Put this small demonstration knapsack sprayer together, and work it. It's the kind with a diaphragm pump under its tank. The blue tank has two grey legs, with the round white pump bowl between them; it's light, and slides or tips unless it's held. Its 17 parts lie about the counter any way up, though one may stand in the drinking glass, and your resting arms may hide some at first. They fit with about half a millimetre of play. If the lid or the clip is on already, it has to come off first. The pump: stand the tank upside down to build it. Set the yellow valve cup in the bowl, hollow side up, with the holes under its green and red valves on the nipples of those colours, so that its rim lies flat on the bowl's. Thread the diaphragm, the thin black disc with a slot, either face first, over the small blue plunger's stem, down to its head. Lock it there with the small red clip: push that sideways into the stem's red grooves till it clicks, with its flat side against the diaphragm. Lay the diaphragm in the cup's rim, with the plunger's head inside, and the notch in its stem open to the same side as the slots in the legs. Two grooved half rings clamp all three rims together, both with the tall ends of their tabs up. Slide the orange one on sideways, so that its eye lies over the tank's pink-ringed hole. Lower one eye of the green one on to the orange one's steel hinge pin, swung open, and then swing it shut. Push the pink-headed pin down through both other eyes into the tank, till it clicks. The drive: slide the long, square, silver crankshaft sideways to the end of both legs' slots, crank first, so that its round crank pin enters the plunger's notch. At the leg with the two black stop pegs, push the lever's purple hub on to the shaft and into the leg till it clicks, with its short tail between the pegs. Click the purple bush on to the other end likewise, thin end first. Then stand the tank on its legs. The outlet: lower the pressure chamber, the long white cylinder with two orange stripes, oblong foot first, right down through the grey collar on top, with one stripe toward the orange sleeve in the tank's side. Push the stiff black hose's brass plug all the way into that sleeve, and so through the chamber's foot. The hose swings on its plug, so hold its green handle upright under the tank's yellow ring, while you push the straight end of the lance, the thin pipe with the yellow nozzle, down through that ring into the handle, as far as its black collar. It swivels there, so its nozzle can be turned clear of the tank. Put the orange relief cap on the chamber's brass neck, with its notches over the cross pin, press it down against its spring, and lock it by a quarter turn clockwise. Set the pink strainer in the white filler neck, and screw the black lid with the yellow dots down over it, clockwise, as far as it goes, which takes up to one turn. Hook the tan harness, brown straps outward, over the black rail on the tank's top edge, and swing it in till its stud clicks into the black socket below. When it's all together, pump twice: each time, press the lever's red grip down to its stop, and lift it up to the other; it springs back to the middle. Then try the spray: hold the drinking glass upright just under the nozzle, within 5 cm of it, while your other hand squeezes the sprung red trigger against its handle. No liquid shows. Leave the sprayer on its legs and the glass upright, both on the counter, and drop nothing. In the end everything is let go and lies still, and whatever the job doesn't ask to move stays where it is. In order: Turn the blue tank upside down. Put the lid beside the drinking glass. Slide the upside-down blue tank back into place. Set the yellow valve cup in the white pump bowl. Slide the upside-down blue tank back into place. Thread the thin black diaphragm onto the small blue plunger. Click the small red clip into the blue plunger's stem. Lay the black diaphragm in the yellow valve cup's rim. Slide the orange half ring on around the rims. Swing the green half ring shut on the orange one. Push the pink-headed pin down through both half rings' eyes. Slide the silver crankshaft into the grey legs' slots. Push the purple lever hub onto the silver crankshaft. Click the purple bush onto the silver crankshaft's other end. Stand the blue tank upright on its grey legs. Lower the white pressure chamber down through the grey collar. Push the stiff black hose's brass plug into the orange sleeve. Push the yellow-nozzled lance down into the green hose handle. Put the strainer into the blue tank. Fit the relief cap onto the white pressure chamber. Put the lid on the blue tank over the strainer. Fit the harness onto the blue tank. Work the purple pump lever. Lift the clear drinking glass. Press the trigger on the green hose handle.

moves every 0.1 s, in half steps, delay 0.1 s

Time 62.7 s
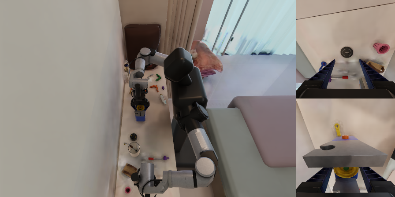C553 R488762417501600501600499500076e496686485 L504769285500600500400500504084e566682288

R507496495
R507496495500498500490
R505496495
R505496495
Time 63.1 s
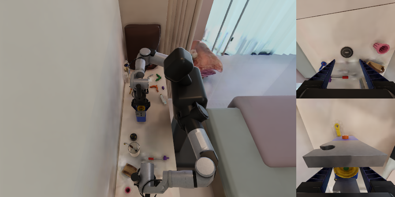C553 R490762416501600501600499501076e495686485 L504769285500600500400500504084e566682288

R505498497
R505500497
R505502497
R505504497500498500490
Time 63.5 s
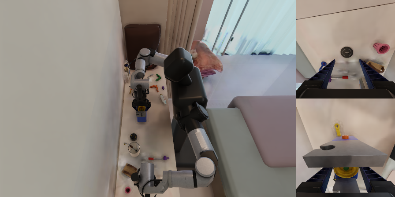C553 R491763416501600501600499501076e495686484 L504769285500600500400500504084e566682288

R505502497
R505502497
R504502499
R504502499
R504502499
R504502499
R504502499
R504502499
R504502499
R504502499
R504502499
R504502499
R504502499
R504502499
R504502499 L500522498500500500485
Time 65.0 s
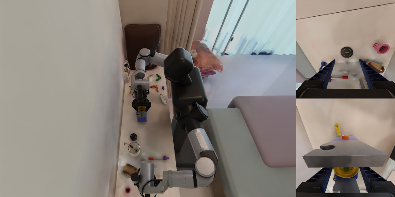C553 R491763416500600501600500502076e495686484 L504769285500600500400500504084e566682288

R504502499 L503546496500502500485
R504502499 L505552497500500498491
R504502499 L502548498
R504502499 L500530498
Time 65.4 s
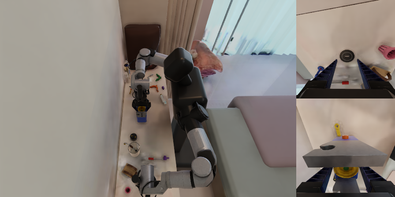C553 R491763416500600501600500502076e495686484 L504779286500600501400500504070e564681288

R504502499 L503516496
R504502499 L498504498
R504502499
R504502499 L500500498500500500460
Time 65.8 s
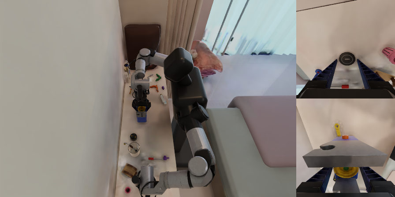C553 R491763416500600501600500502076e495686484 L504781285500600501400500505069e562681288

R504502499 L500500498500500500460
R504502499 L500500498500500500460
R504502499 L500500498500500500460
R504502499 L500500498500500500460
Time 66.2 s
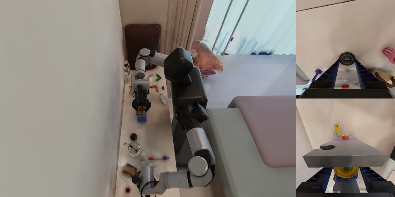C553 R491763416500600501600500502076e495686484 L504781285500600501400500505054e562681288

R504502499 L500500498498500500460
R504502499
R504502499
R504502499
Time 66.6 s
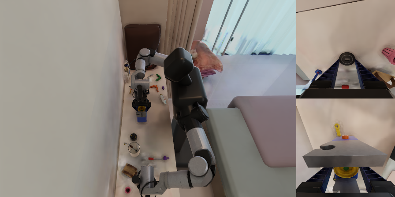C553 R491763416500600501600500502076e495686484 L504781285500600500400500504054e562681288

R504502499
R504502499
R504502499
R504502499
R504502499
R504502499
R504502499
R504502499
R504502499
R504502499
R504502499
R504502499
R504502499498500500524 L504468501500506500490
R504502499498500500524 L508438502500512500490
R502464498500500500521 L528438512502550502490
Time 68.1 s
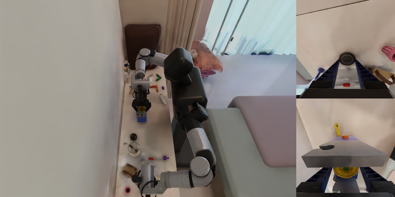C553 R491763415500600500600500502095e495685484 L506775285501600500400501509054e566683288

R500424500 L553454522502586502490
R494404497 L568472527502602500490
R494408499 L566478525500606502490
R484420519502494502500 L567484523500604502490
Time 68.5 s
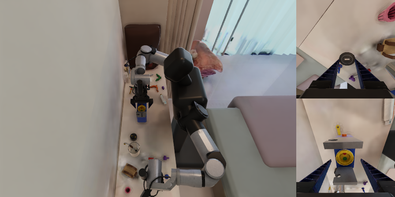C553 R491747415501600501600499502099e496678485 L518768290500600500431500573054e579688289

R474430538505490505500 L563486522500604500490
R459454574513482509493 L563492522500604500490
R449472598519474510493 L563494520500604500490
R452496611524474513490 L567504521500608500490e569496534
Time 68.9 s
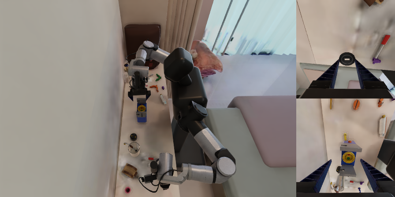C553 R484737429495599509598504517093e500672490 L531766294500600500503500600054e592691294

R462514613528474515494e528476546 L569512523500614500490e573492543
R476532615533472517491e528478544 L544510515500564500490
R478540616535472521494 L513502507500514500490
R484548613537470521491
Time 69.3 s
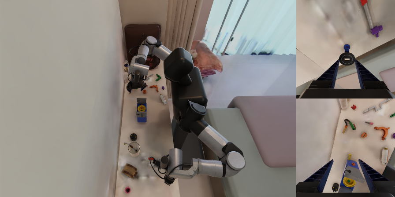C553 R476742453477593528592511538083e504670499 L540768297500600500550500586054e602691299

R486552613537470519494
R490552614537470519491
R490550616537470519494
R492552617537472517492e528522544
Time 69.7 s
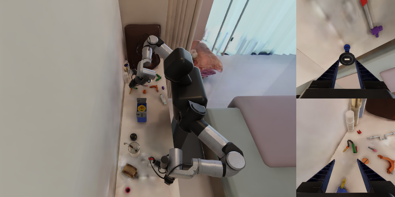C553 R471752476454578543579513560072e509674508 L540768297500600500550500586054e602690299

R492554615537472519494e530530544 Le500488500
R504560609537472519491 Le500488500
R516566605535474517494
R536578599533476517491
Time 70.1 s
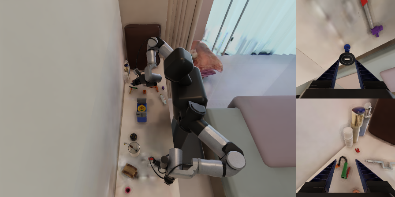C553 R468763497432555549562508578062e515684516 L540768297500600500550500586054e602689299

R551588593535476519493e556612547
R542562557521488508500e545580533
R527528530508500500500e525532517
R501500506
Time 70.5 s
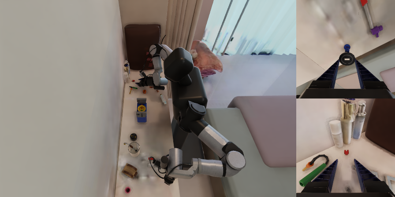C553 R474774508423543548553500585056e521696522 L540768297500600500550500586054e602689299

R497496504
hold
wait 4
L484506509500512500490
L470512519500526500490
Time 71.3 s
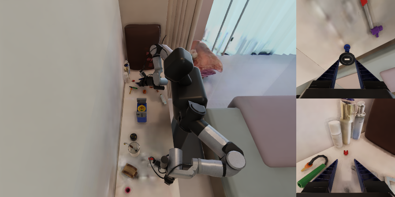C553 R474774509423542548553500585056e522697523 L539768298500600500553500585054e600689298

L474514517500522500490
L488514510500512500490
L495510505
L497504504
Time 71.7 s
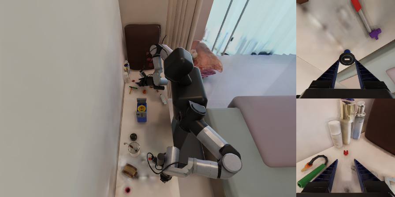C553 R474774509423542548553500585056e522697523 L536771300500600500561500579054e597689296

L498504502
L498508502
L500508502
L500508500
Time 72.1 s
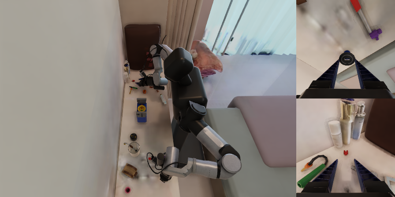C553 R474774509423542548553500585056e522697523 L536772300500600500562500579054e596689296

L500506500
hold
hold
hold
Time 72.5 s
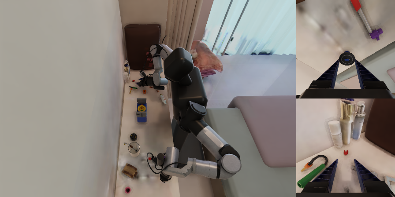C553 R474774509423542548553500585056e522697523 L536772300500600500562500579054e596689296

L498512500
L498524500
L500530500
L502530500
L502522500
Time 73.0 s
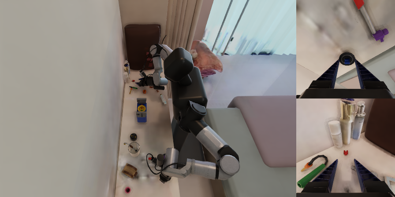C553 R474774509423542548553500585056e522697523 L535778300500600500562500579054e595690295

L502512500
L500504500
hold
hold
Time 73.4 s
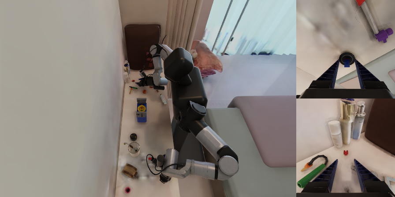C553 R474774509423542548553500585056e522697523 L536779300500600500562500579054e595690295

hold
R493504505500500500485 L498500500500500500514
R484510509500500500485 L498500500500500500510
R477512512500502500476 L500500500500500500508
R477510512500502502484e524514515
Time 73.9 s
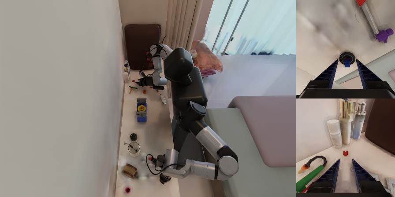C553 R472775511424542549554499584035e523697523 L535779300500600500562500579063e595690295

R471512515500500502491e531516518 L500476500
R469518525 L500454500
R475512515 L500444500498482502500
R486506508 L502446500498464502500
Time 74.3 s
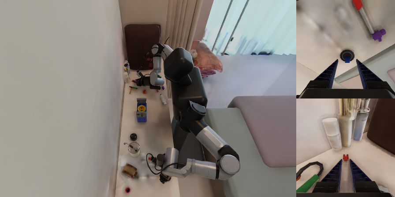C553 R466778514424542549554500584027e526699525 L535772300500600500557500582063e596689296

R494502501e520514510 L500466500500436502500
Re524516513 L500486498499414504500
R502502500498502500474 L500494498499406504500
R500502498498500500474 L500496500500408502500
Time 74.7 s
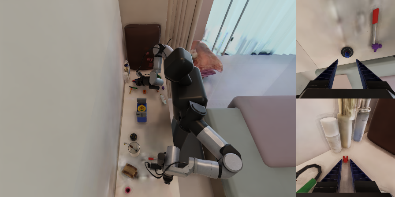C553 R466778515424542550554500584014e528700526 L536767300498600499502501600063e598690296

R500500498500500500487 L500496500502408502494
R500500498500500500490 L500496498501408504494
R500502498500498500490 L500494498499406504494
R500502498498498500490e509506504 L500494500500406502500e507494505
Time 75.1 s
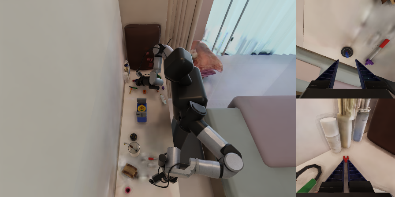C553 R465778514424542549554500584011e529701526 L536767300497600497437500577057e599690297

L502496502500448502500e504492503
L504500501500490500500
R499500496
R499500496
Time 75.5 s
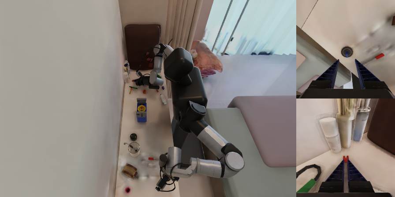C553 R465778515424542549554500584011e530701527 L535766300497600497421500561056e600690298

hold
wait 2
L500510500500498500483
L498522498500498500483
L500528498500498500474
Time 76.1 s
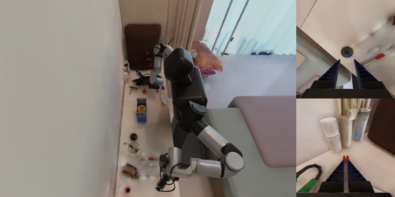C553 R465778515424542549554500584011e530701527 L536768300497600497420500561040e600690298

L498526500500498500482
L498534500500500500490
L496542497
L500532500
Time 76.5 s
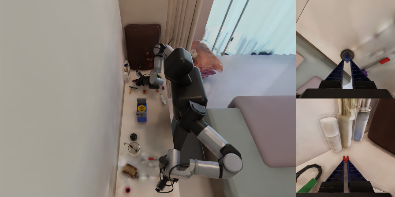C553 R465778514424542549554500584011e530701527 L535776299497600496420500560023e599691297

L500516502
L498504500
hold
L496500499500500500478
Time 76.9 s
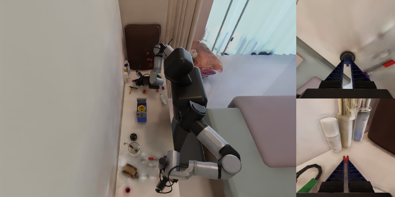C553 R465778514424542549554500584011e530701527 L536778300498600497420500560023e598692297

L496500499500500500478
L498500500500500500490
L498500500500500500493
L498500500500500500493
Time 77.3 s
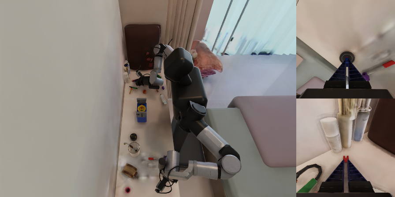C553 R465778514424542549554500584011e531698528 L535778300498600497420500560008e597691296

L498500500500500500493
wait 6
R503468496500498498490 L499468506
R503436493498494498490 L496438509500498500493
R501426472488476489490 L477438544505494493493
R507436452478458477490 L463450578513490486493
R511434441476450475490 L450458600516494483493
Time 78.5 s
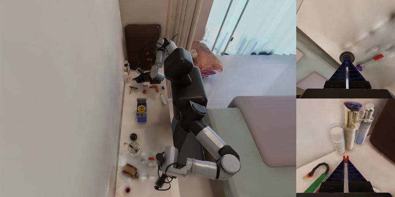C553 R467767509422554531539502592011e541684531 L532767309504600503417502556008e589687293

R511436435475444473490 L449462608518490481493
R508436428482438476490 L446464612518490483493
R503430421489432484490e569430479 L447464608515488485493
R502430405501422494490 L447460608511490488493
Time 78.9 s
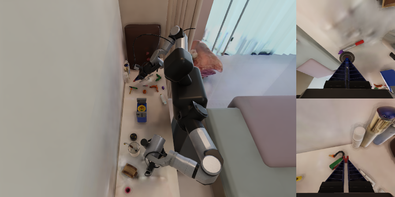C553 R471757494430571491498511599011e559665531 L521759333516597517413506549008e564676290

R505434391513410498490e501448476 L447458606508490491493
R510432372515402505490e487464481 L449456606503490496493
R513424350517390509490e477486494 L447454606500490502493
R521412325509386516490e475504501 L449452608499490504493
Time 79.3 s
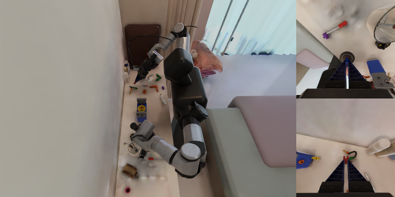C553 R473750481440574470461505592011e561660529 L511750355518596521409508541008e543662297

R534400303501380518490e466520508 L449450608497486506493
R547390287490382519490e457532512 L450450611495482507493
R557384279482386519490e442544513 L452450611494478509493
R564384284476394518490e424556512 L452452611492474509493
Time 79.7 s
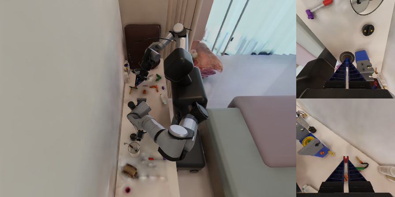C553 R478740456458571444421502562011e554664530 L501740378512597520404506527008e529650313

R563396309477410514490e405568506 L454450613492472511493
R548420356482434509490e397580496 L454450613492472511493
R540432375482444507490e387590482 L454450613490472510493
R522464396487464506490 L471468568495484507493
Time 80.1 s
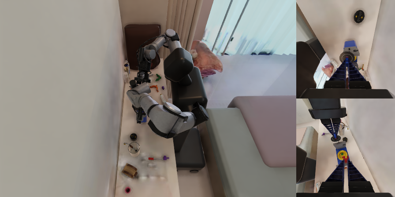C553 R490722422492559420401501511011e537676529 L491731401502599514400502504008e522641330

R506500414495482503490 L490486522
R505510452498492500490
R503504486
hold
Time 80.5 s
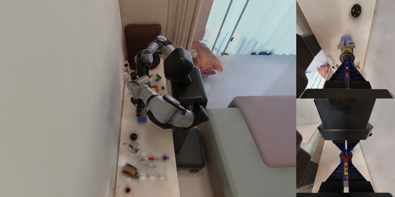C553 R491722411498556417400500503011e525685525 L490729403500599514400500503008e521639337

hold
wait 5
R498508500502500500490
R498516500
R502520498502500498490
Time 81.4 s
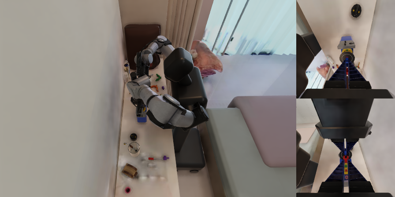C553 R490724412497557418400500503011e525685525 L490729403501599514400500503008e521639337

R502522498
R502514498
R502506498
R503504494
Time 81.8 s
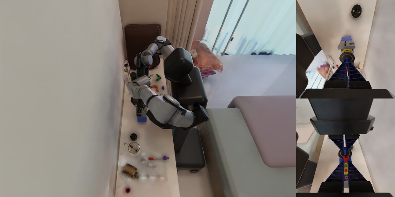C553 R490726411497557418400500504011e524686524 L490729403501599513400500503008e521639337

R502506490
R503506486 L501498504
R503506486 L501498506
R503502486494498499490 L500496510
